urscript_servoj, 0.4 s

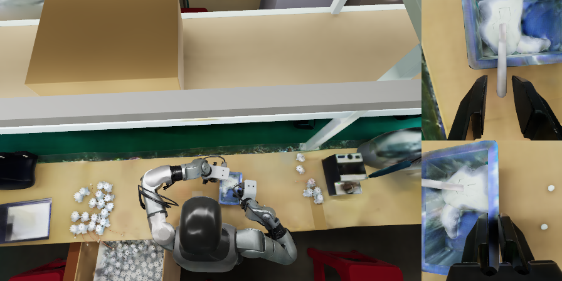R joints 2 -45 -1 -48 106 47 -57, 190 -138 59, 55 20 -81, -5 -96 -27, 8. L joints -101 38 -84 -7 -59 52 -33, 245 -33 82, -7 -41 -91, -99 16 0, 25. Camera 44 -20 1141, 33 2 -94, 3 -100 -1
servoj([0.0436, -0.7910, -0.0117, -0.8372, 1.8511, 0.8252, -0.9886]) # right
rq_move(230) # right
servoj([-1.7555, 0.6624, -1.4697, -0.1137, -1.0298, 0.9030, -0.5838]) # left
rq_move(177) # left

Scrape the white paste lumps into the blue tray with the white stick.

rq_move(255) # right
servoj([-1.6823, 0.8377, -1.5367, -0.4524, -0.7670, 0.7384, -0.3739]) # left
rq_move(174) # left
